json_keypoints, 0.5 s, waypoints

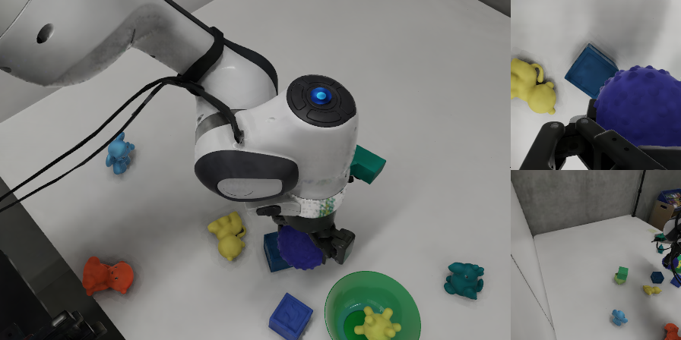R 551 -86 138, 2 -3 -100, 13 -99 3, 80. Camera 283 -246 831, 38 38 -84, 71 -70 0
{"arm": {"points": [549.5, -82.3, 258.3, 545.0, -36.5, 136.6, 557.8, -136.1, 140.1]}}

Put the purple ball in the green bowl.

{"arm": {"points": [544.6, -202.1, 264.2, 530.0, -175.2, 144.3, 557.9, -228.3, 144.0]}}
